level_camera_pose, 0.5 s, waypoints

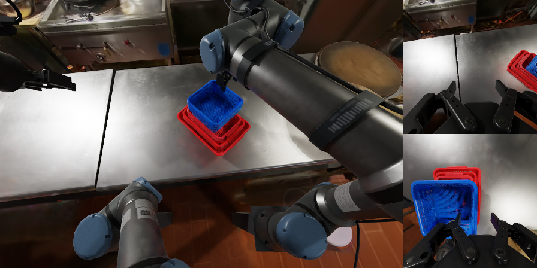R 105 486 452, -1 100 -2, 72 2 69, 71. L -401 332 304, -3 88 48, 100 3 1, 88. Camera 768, -1 90 43, 100 1 0
R526621363499600498572502569071 L400583326497588548600503501088

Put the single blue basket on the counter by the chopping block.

R526627363499600498572502569026
